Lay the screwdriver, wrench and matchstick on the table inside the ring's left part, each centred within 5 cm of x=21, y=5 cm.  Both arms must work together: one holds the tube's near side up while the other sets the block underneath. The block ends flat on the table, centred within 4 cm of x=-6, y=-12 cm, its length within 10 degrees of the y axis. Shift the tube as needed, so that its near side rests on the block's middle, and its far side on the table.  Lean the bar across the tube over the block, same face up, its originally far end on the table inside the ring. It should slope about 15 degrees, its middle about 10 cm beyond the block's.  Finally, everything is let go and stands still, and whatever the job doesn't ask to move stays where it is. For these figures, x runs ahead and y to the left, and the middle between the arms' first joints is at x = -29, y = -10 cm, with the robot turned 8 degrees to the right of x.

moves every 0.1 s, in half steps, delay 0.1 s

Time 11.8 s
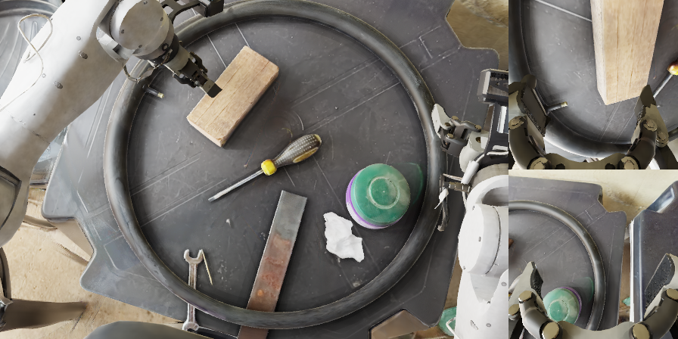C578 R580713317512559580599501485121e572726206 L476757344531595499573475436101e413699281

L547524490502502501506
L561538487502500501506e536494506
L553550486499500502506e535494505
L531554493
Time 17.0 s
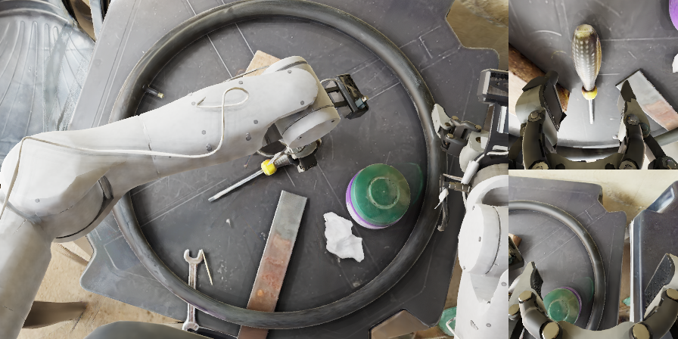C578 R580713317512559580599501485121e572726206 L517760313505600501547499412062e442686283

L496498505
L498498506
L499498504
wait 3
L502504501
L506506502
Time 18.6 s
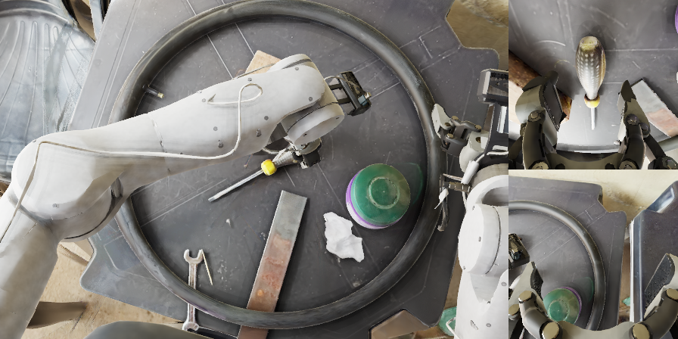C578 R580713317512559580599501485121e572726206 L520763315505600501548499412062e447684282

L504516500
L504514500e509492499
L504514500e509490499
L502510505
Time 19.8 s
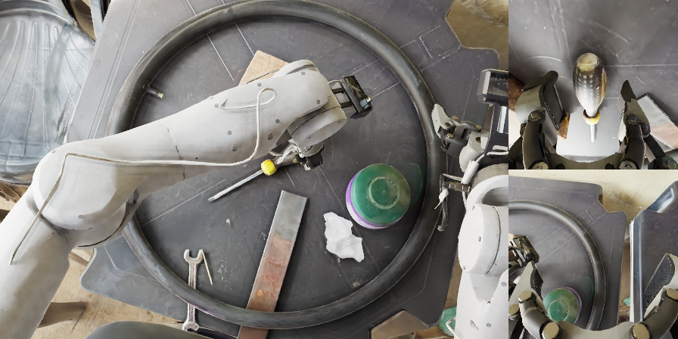C578 R580713317512559580599501485121e572726206 L521770316505600501548499412062e451685280

L501510498e504492501
L499504504
L501504503
L503504499
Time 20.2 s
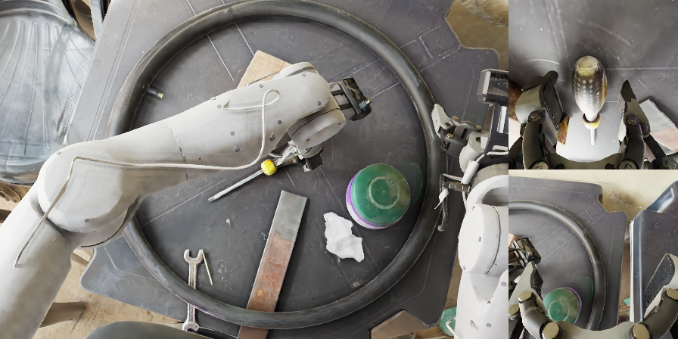C578 R580713317512559580599501485121e572726206 L521771316505600501548499412062e452684280

L503506499
L501508496
L501508496
L501508498
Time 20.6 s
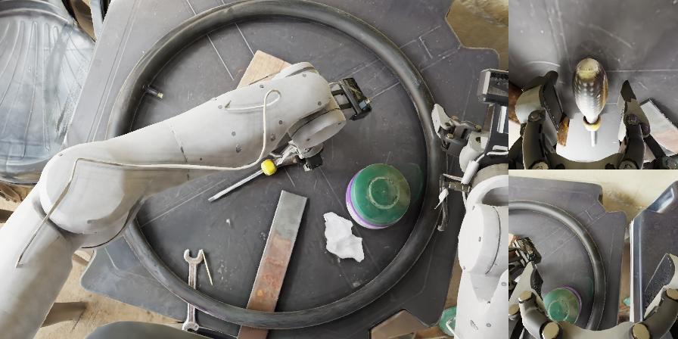C578 R580713317512559580599501485121e572726206 L521772316505600501548499412062e452684279

L501508498
L501508498
L501508498
L501508498
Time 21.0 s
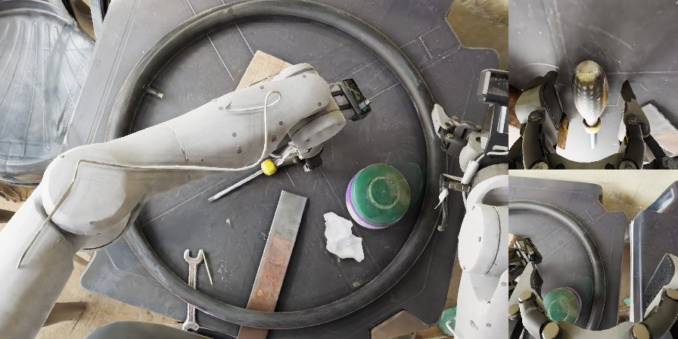C578 R580713317512559580599501485121e572726206 L521773316505600501548499412062e453685279

L501508498
L501508498
L501508498
L501508498
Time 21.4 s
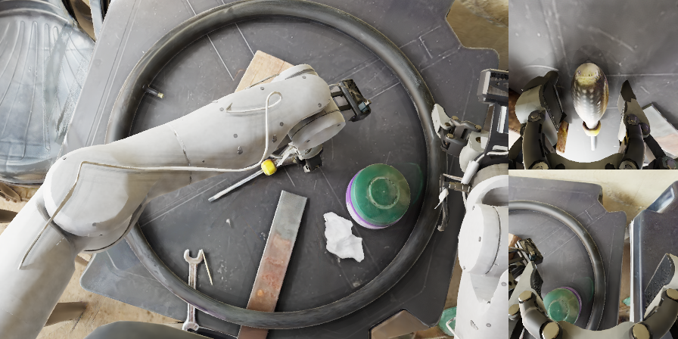C578 R580713317512559580599501485121e572726206 L521774316505600501548499412062e453685279

L501510496
L500500500
hold
hold
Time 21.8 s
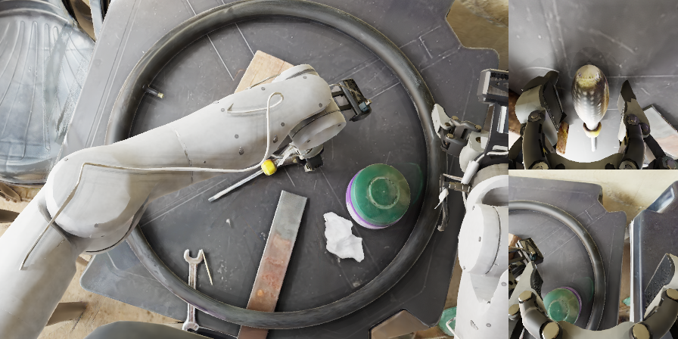C578 R580713317512559580599501485121e572726206 L521774316505600502548499412062e454685279

hold
L500500500500500500488
L500500500500500500488
L501500498500500500492
hold
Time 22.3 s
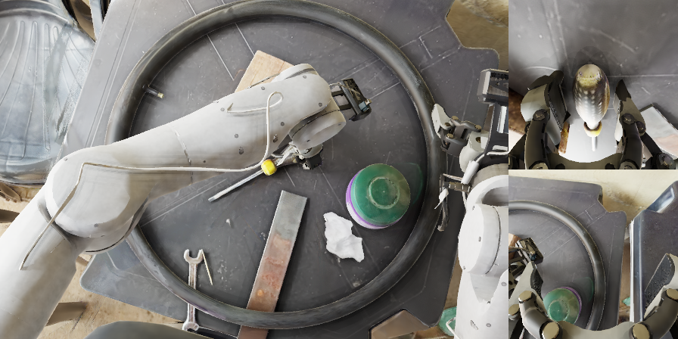C578 R580713317512559580599501485121e572726206 L521774316505600502548499412051e453685279

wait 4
L498502499
L496502499
L500500500
hold
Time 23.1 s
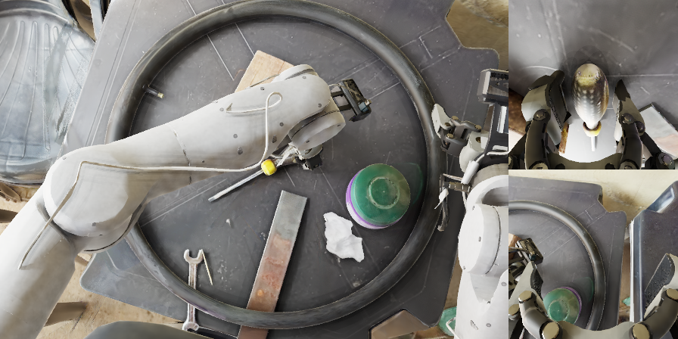C578 R580713317512559580599501485121e572726206 L521774316505600502548499412051e453685279

hold
hold
L500500500500500500491
L500500500500500500491
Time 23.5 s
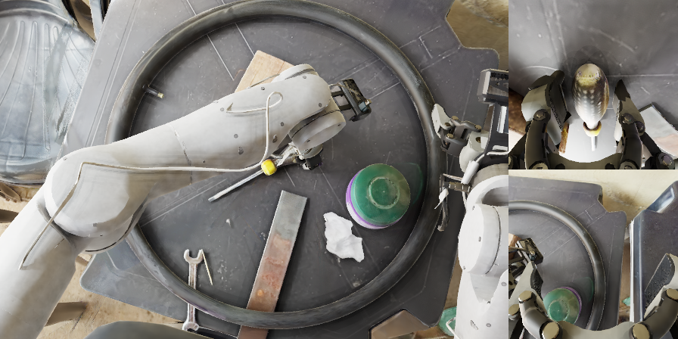C578 R580713317512559580599501485121e572726206 L521774316505600502548499412046e453685279

L501500498500500500494
hold
hold
hold
L500500500500500500460
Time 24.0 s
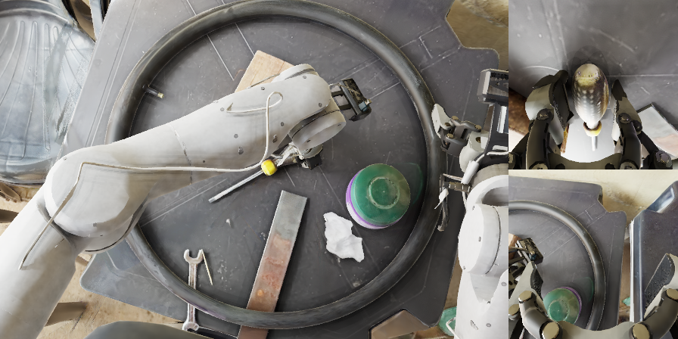C578 R580713317512559580599501485121e572726206 L521774316505600502548499412043e453685279

L500500500500500500460
L500500500500500500460
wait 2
L500486500
L500472500
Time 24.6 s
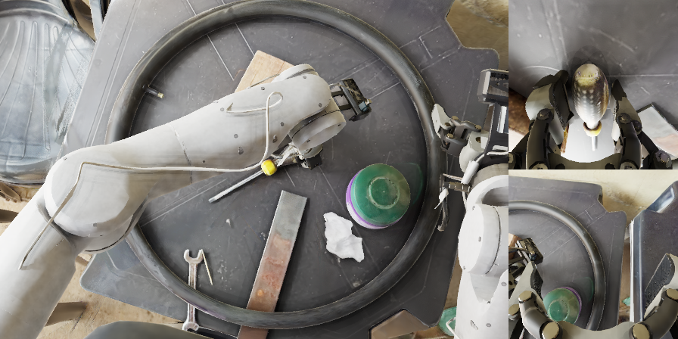C578 R580713317512559580599501485121e572726206 L521773315505600501548499412043e452684280

L500446504
L502428507
L503438508
L504456506
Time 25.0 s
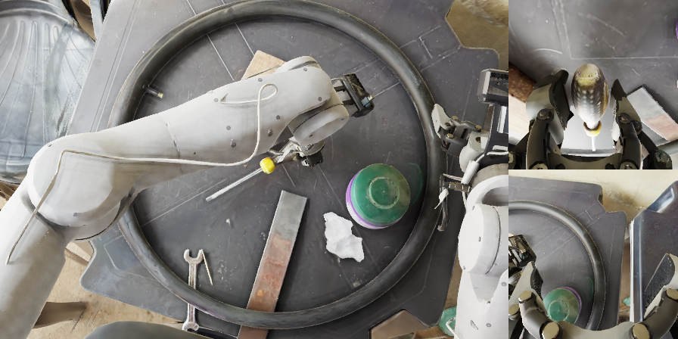C578 R580713317512559580599501485121e572726206 L521763315505600501548499412043e450681282

L502478505
L502488505
L500494504
L500494504
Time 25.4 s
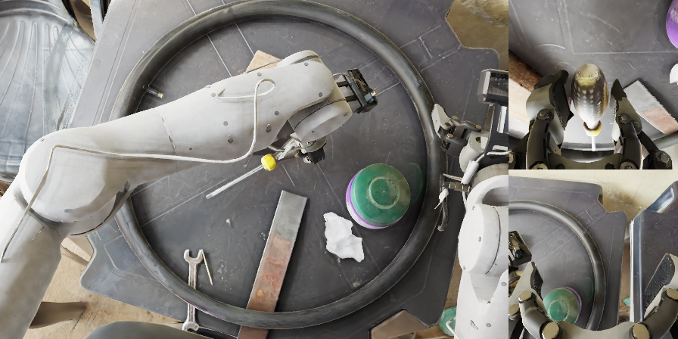C578 R580713317512559580599501485121e572726206 L521761315505600501548499412043e449679283

L500494504
L500494504
L500496504
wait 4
L496484505
L491468507
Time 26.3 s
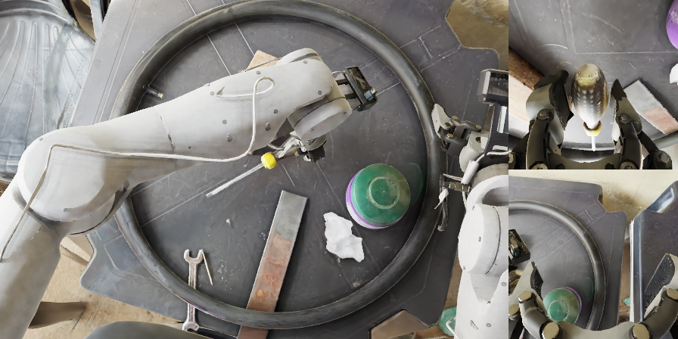C578 R580713317512559580599501485121e572726206 L521759316505600501548499412043e448678283

L467462530502494501490
L442466548504488501490
L417480570506478502490
L407494578505474504490
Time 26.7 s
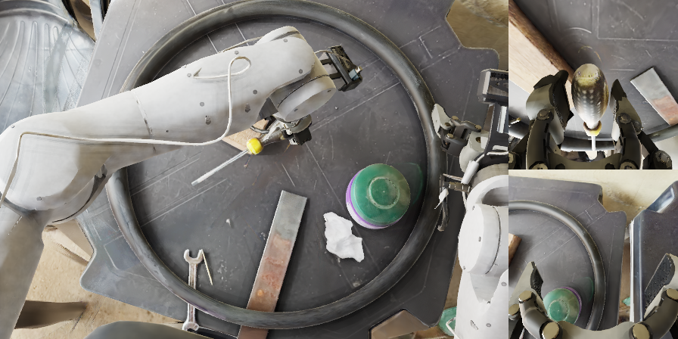C578 R580713317512559580599501485121e572726206 L508753327503600504557502418043e440674287

L402502580507470505490e452486513
L400502579506468507490e458486509
L402508580506470507490
L407518578507472505490
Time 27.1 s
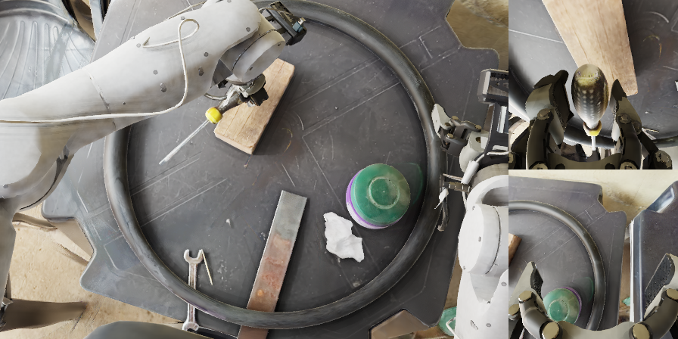C578 R580713317512559580599501485121e572726206 L489754343499600509573507432043e433674288

L422544562505478504490
L434566549502482505490
L457582528501490503490
L475584514
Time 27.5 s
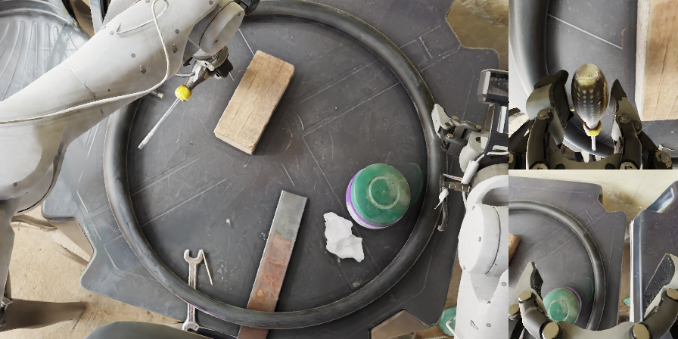C578 R580713317512559580599501485121e572726206 L479764352496599511579510440043e433678288

L489564502
L494544498
L498522499499500502514
L496512499499500502514
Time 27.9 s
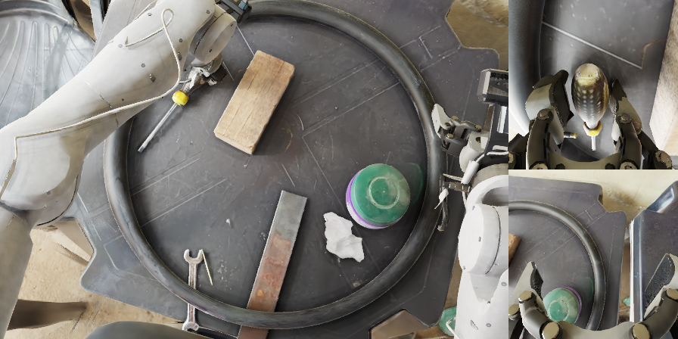C578 R580713317512559580599501485121e572726206 L477773352496599510579510440048e437683286

L498504499499500502512
L498504499
L499506497
L499506497
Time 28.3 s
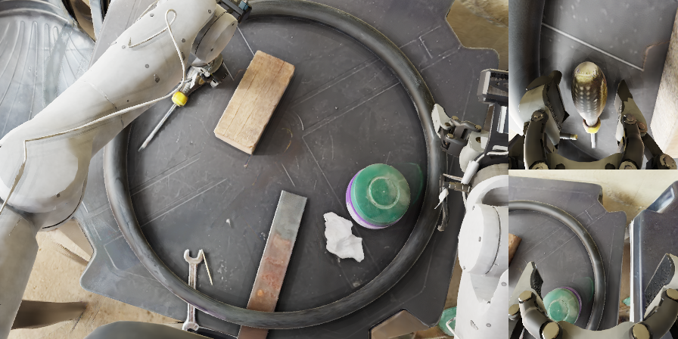C578 R580713317512559580599501485121e572726206 L477773353495599510580510440055e438684285

L499504497
Le492498503
hold
hold
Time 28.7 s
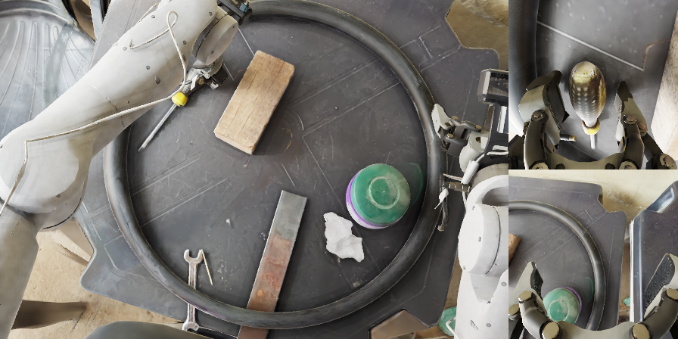C578 R580713317512559580599501485121e572726206 L477773352495599510579510440056e437683286

hold
L500482500
L500462500
L500428500501508498500
L501406496501514498500
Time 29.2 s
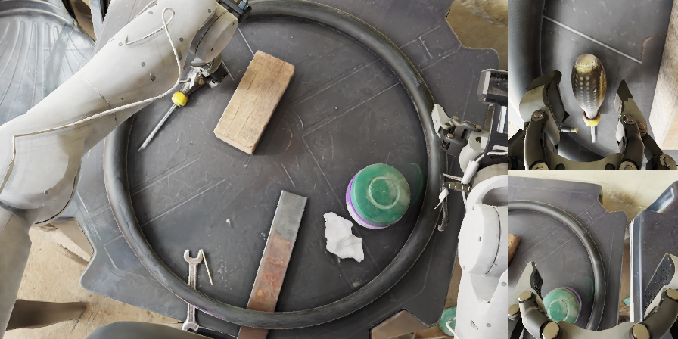C578 R580713317512559580599501485121e572726206 L477764351495599510577510437056e432678287

L503416486500520500500
L506436472500526500500
L504464452500534500500
L501478442499538502500
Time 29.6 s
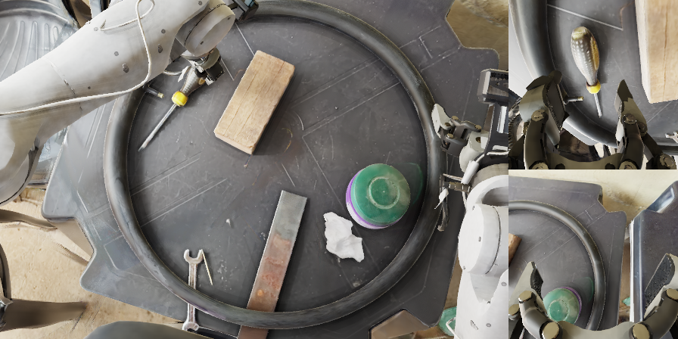C578 R580713317512559580599501485121e572726206 L477754346497599510566510425056e423671290

L503494426497546501500
L506502419497554501500
L503510415497558503493
L502510417497558503493
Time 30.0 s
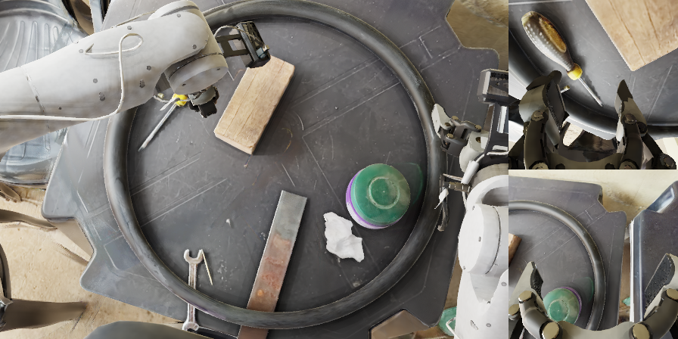C578 R580713317512559580599501485121e572726206 L478754330499600509534509406054e413668290

L503510422497558501491
L504510424497560501495e482480497
L502510423499560504493e487482499
L501508425499560504495
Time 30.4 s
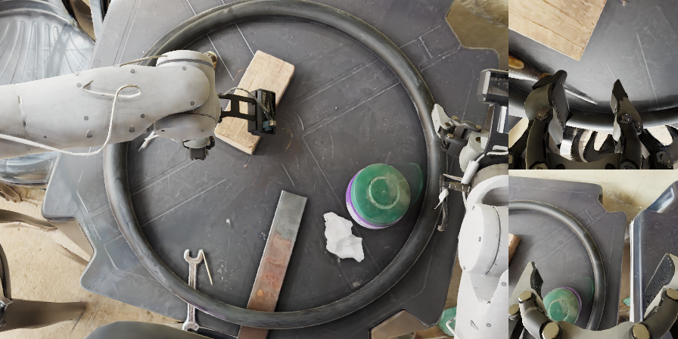C578 R580713317512559580599501485121e572726206 L479757312501600507485507401043e408666289

L503508422497560503493
L502508423497560503495
L505510422497560503493
L503510422497558501495
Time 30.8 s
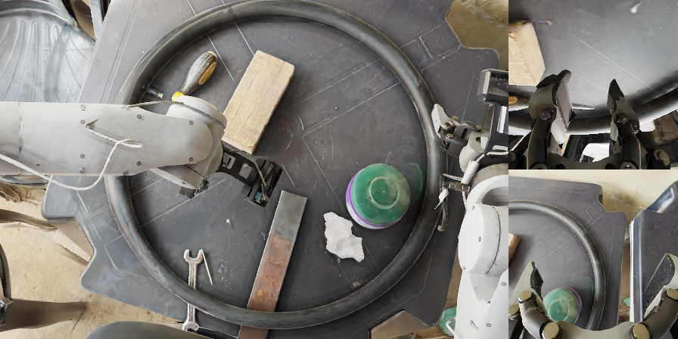C578 R580713317512559580599501485121e572726206 L480759299502600505449505414036e408665289

L504512418497558501493e498518499
L503512415497558503495e504520500
L506514408495556502494
L507512404497554503500
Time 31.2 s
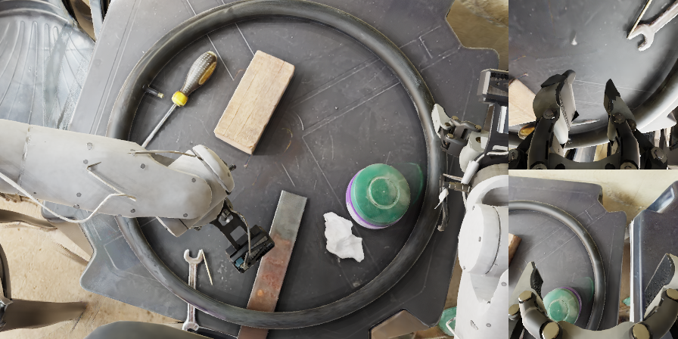C578 R580713317512559580599501485121e572726206 L481761282502600502418503442028e409668289

L503514409497546503495
L503514415497540501500
L501510436497526501500
L501506453497516501500
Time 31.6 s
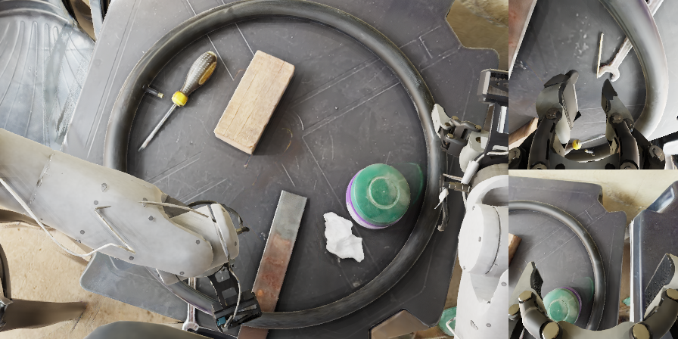C578 R580713317512559580599501485121e572726206 L482764266501600500406501466023e413669290

L500502478499508502500e516488502
L499502491e512486503
hold
hold
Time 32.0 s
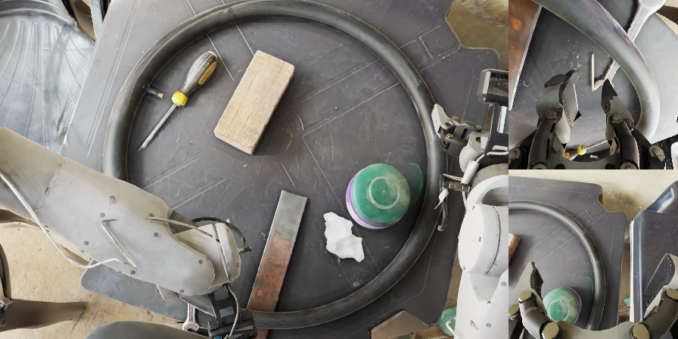C578 R580713317512559580599501485121e572726206 L482764263500600500405500470023e416669290

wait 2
L500504500500500500491
L501510498500500500491
L500512496500500500494
L498514495e511492500
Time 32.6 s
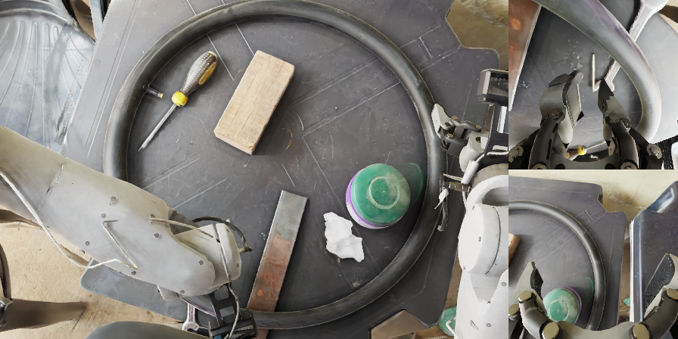C578 R580713317512559580599501485121e572726206 L482765263500600500405500470015e416669290

L500514496e514488501
L500512500502504501500
L501510498
L499510497
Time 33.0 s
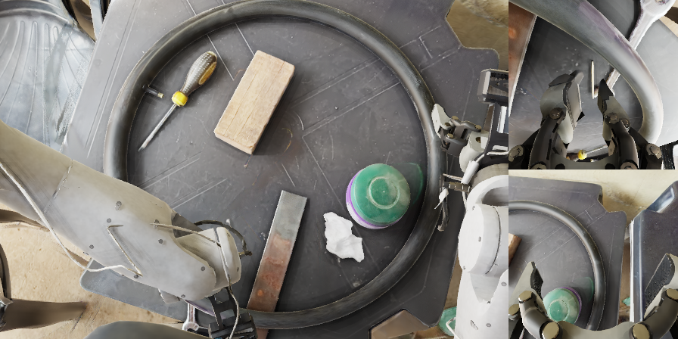C578 R580713317512559580599501485121e572726206 L482768263500600500404501471015e418668290

L497512497
L499514497e513490501
L499514497e514488501
L499512504
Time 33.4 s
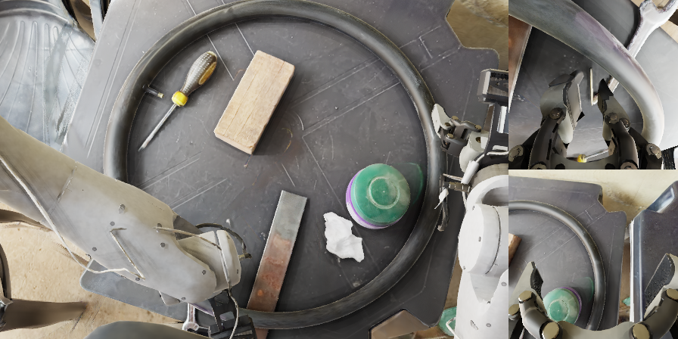C578 R580713317512559580599501485121e572726206 L482770262500600500404500471015e419669290

L499512502
L501514498
L499514497
L499510497e509492499
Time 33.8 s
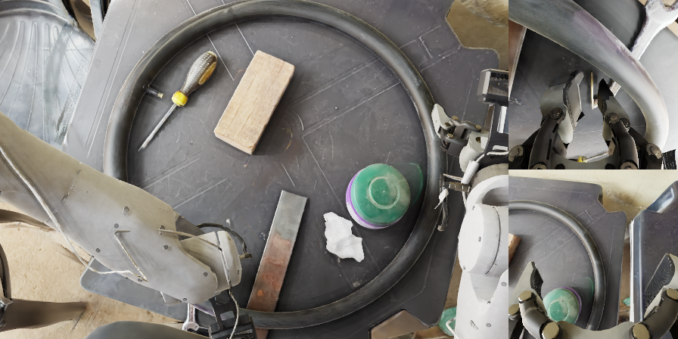C578 R580713317512559580599501485121e572726206 L482773262500600500404500471015e421668290

L498506499e511488500
L499504504
L501506503
L502506501
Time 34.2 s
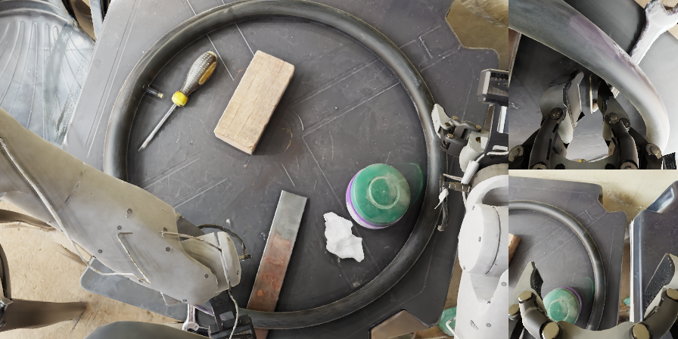C578 R580713317512559580599501485121e572726206 L482773262500600500404500471014e422668290

L500500500
L500500500
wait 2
L500502500500500500495
L500504500500500500495
L500502500500500500488
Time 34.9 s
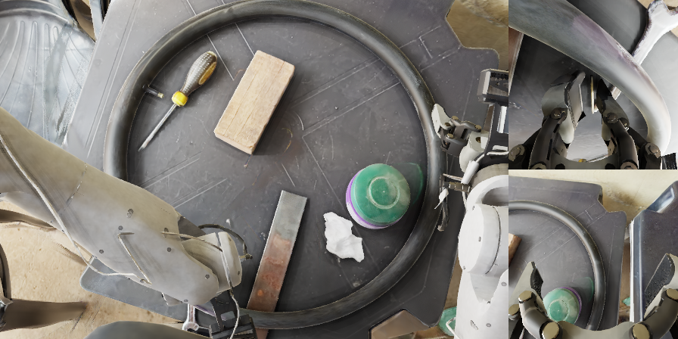C578 R580713317512559580599501485121e572726206 L482773262500600500404500471005e422668290

L500502500500500500492
hold
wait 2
L499490497
L499478497
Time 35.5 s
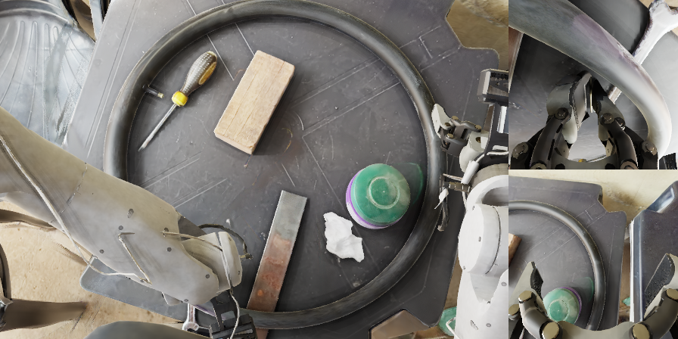C578 R580713317512559580599501485121e572726206 L482773262500600500404500471001e422666290

L500456500
L500444504
L502452505
L503466503e501464498
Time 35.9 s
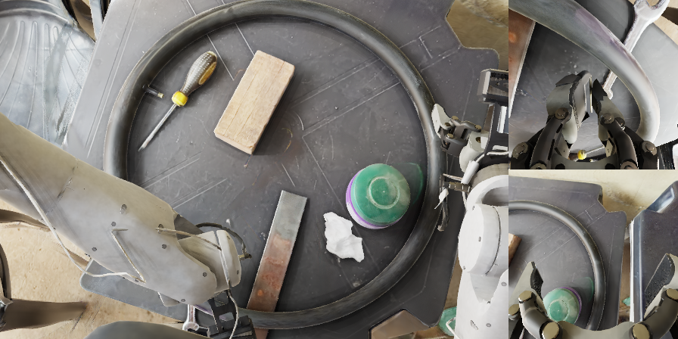C578 R580713317512559580599501485121e572726206 L482764262500600500404500471001e421662290

L501482503e503476499
L499494502
hold
hold
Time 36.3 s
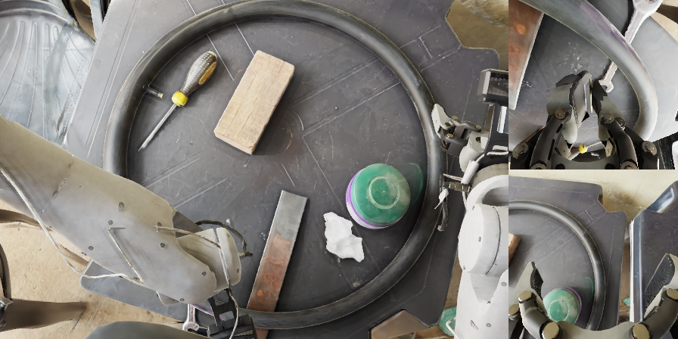C578 R580713317512559580599501485121e572726206 L482763262500600500404500471001e420659290

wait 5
L495498517500504500499
L489498532500508500499
L476498566501514503499
L468496588500524504499
L463496606500530506499e466472493
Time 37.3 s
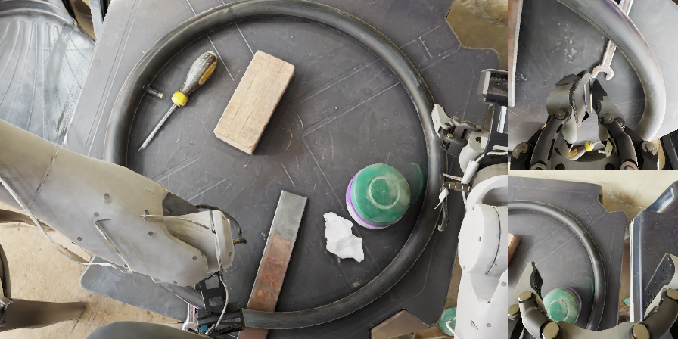C578 R580713317512559580599501485121e572726206 L477762275499600499401499488001e415656289

L462498603500534506499e497442492
L456494614503538508499
L455494615503540510499
L452496617503540510499e535438488
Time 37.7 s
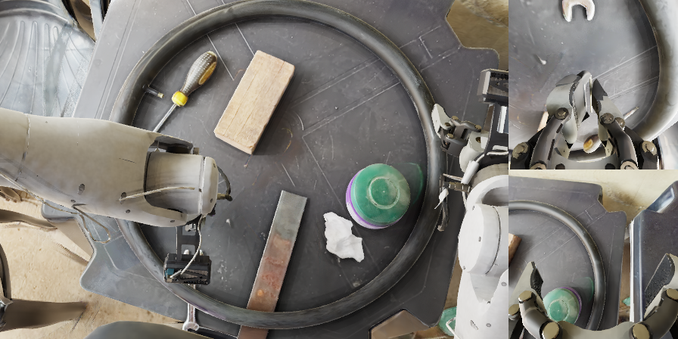C578 R580713317512559580599501485121e572726206 L470762295496600499401496516001e415648288

L453494619503540510499e548438487
L453504610505532510499
L461520594503524508499
L472542562502514505499
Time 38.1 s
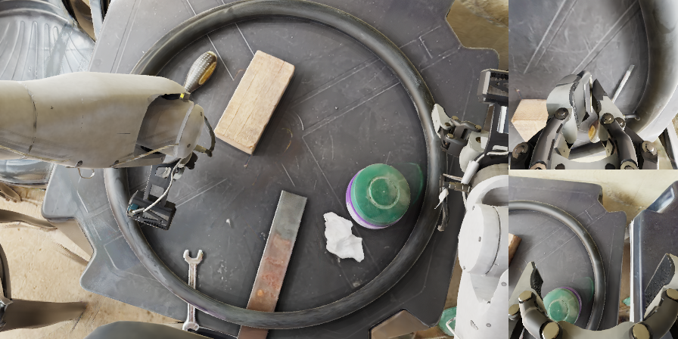C578 R580713317512559580599501485121e572726206 L464763313491600502407491537001e420644287

L481558542501506503499
L492552516
L493536506
L500520500499500502514
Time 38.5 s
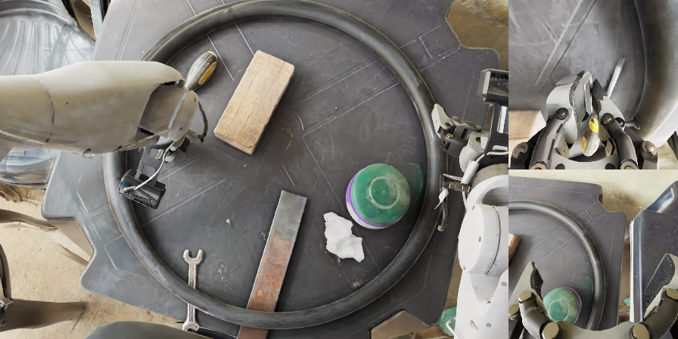C578 R580713317512559580599501485121e572726206 L461772319490599503408490539002e423649288

L500510500499500502511
L500504500500500500508
hold
hold
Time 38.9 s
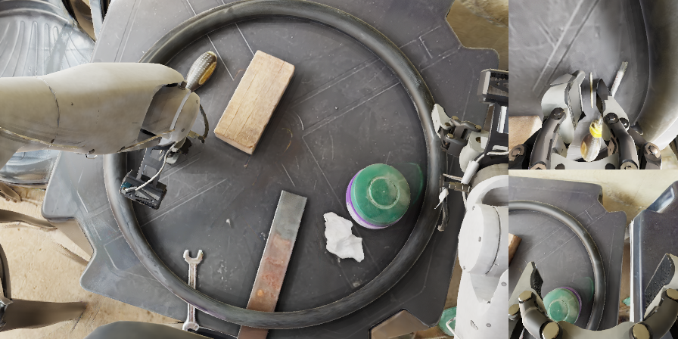C578 R580713317512559580599501485121e572726206 L461773319490599503408490539012e423650288

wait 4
L502486494
L504470491
L513460466501494498500
L523460442501490496500
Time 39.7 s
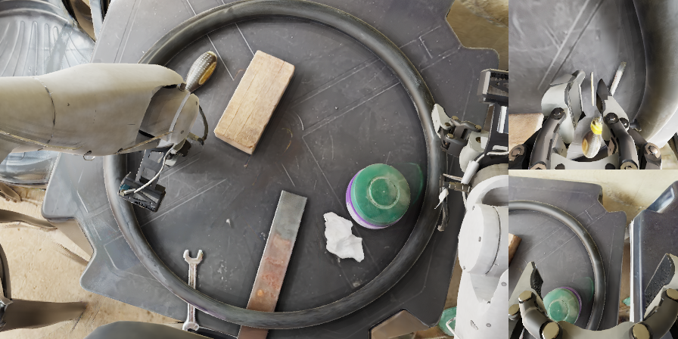C578 R580713317512559580599501485121e572726206 L462768314490599503407490536012e421648288

L531472409500484496505
L537482394498478493505
L539492384497478490509
L537496383497476490506
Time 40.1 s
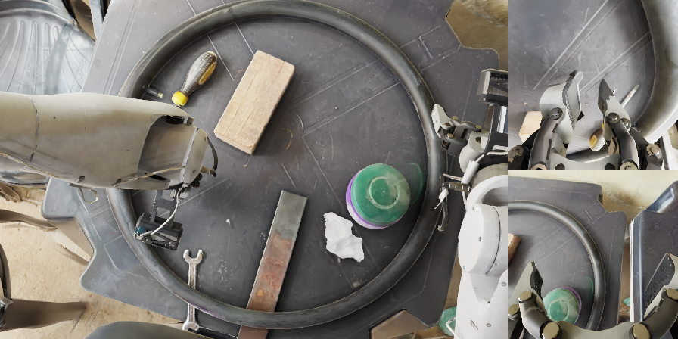C578 R580713317512559580599501485121e572726206 L468765297494600503403493523018e417646287

L538498382495476491508e503514503
L538496380495476491506e525504503
L530494400500484496506
L527496410499488497500
